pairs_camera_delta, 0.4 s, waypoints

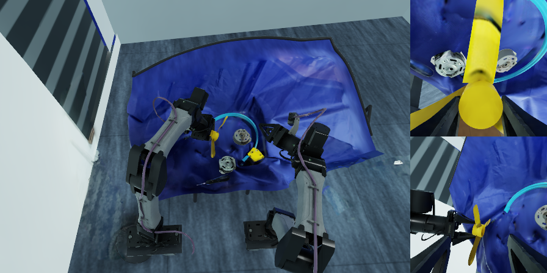R 219 -29 830, -63 -49 60, 59 21 78, 58. L 23 -9 949, 43 35 84, 28 -93 24, 40. Camera 992, -1 -51 -86

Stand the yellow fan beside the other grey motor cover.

R: position x=+6 y=+8 z=+5 rotation rx=-3.2 ry=+1.7 rz=+0.2 grip=+1 | L: position x=-9 y=+22 z=+35 rotation rx=-2.6 ry=-21.5 rz=+11.0 grip=-5
